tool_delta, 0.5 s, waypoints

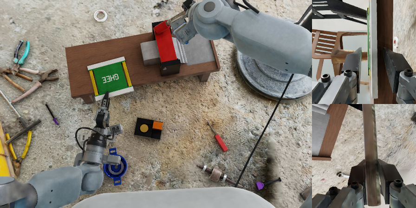R 104 872 584, -10 79 61, -58 -54 60, 15. L -174 1054 357, 16 0 99, 0 100 0, 25. Camera 1197, 0 96 29, 100 0 0

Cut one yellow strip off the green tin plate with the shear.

R500500500500500500485 L511499511500482499501
